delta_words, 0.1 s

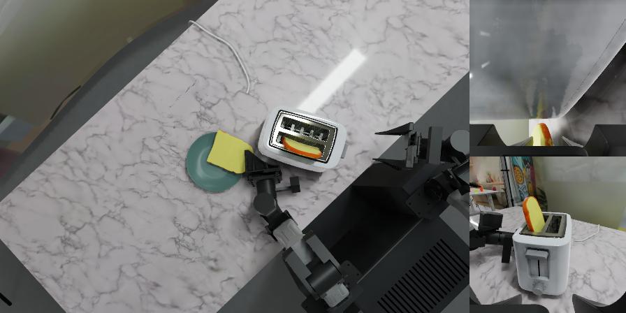R 383 1177 95, -98 14 11, 11 0 99, 68. L 25 1289 76, -9 27 96, 17 95 -25, 38. Camera 1320, -1 100 6, 100 1 0

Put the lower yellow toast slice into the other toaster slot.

R right 0 tipaway 0 open 1 L left 1 down 3 away 5 tipright 1 open 2
